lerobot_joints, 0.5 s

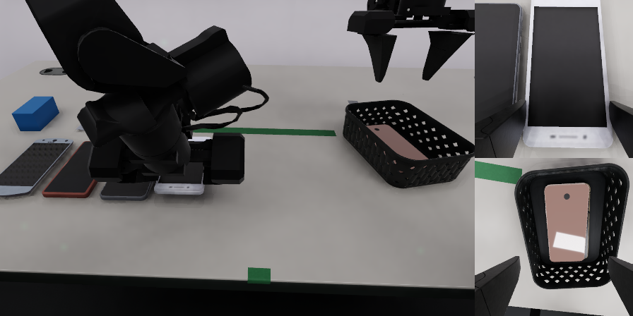R joints 11 122 96 -75 -1 4, 354 -245 142, -15 -2 -99, 14 -99 0, 79. L joints -60 104 38 -1 -29 -54, 227 99 28, 54 -1 -84, 0 -100 1, 71. Camera -100 10 302, 81 1 -59, 2 -100 1
{"right_j1.pos": 11.2, "right_j2.pos": 121.7, "right_j3.pos": 96.2, "right_j4.pos": -74.8, "right_j5.pos": -0.7, "right_j6.pos": 4.4, "right_grip.pos": 99, "left_j1.pos": -60.1, "left_j2.pos": 104.4, "left_j3.pos": 38.0, "left_j4.pos": -1.4, "left_j5.pos": -29.0, "left_j6.pos": -53.7, "left_grip.pos": 89}

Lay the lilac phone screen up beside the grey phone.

{"right_j1.pos": 9.6, "right_j2.pos": 121.7, "right_j3.pos": 95.2, "right_j4.pos": -73.9, "right_j5.pos": 0.4, "right_j6.pos": -1.9, "right_grip.pos": 100, "left_j1.pos": -60.0, "left_j2.pos": 106.8, "left_j3.pos": 37.7, "left_j4.pos": 1.3, "left_j5.pos": -29.1, "left_j6.pos": -53.7, "left_grip.pos": 100}
